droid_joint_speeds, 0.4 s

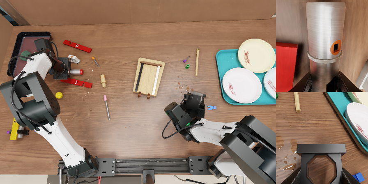R joints 39 94 20 5 59 39, 269 -221 46, 69 -54 -47, -39 -83 39, 42. L joints 21 128 91 -39 5 -68, 449 405 21, 26 -1 -97, 97 -3 26, 28. Camera 63 38 795, 33 2 -95, -2 -100 -3

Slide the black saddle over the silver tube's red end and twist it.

[0.37, -0.13, -0.28, 0.34, 0.14, -0.66, 1.00, 0.00, 0.00, 0.00, 0.00, 0.00, 0.00, 1.00]
